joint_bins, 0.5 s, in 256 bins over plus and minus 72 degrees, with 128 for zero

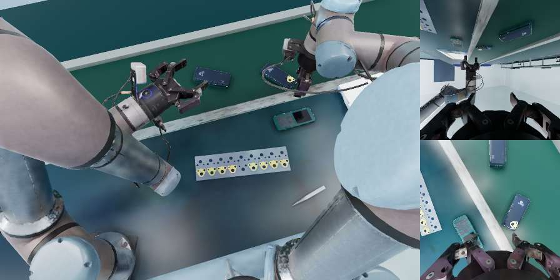R joints 84 -70 105 -125 -89 94, 578 -233 74, 0 0 -100, 99 -17 0, 87. L joints 57 -60 143 -262 -103 1, 478 84 244, 69 -72 0, 72 69 -1, 88. Camera 74 -1 748, 39 6 -92, 8 -100 -3

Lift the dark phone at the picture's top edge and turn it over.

130 140 119 125 128 151 255 128 128 128 128 128 128 255
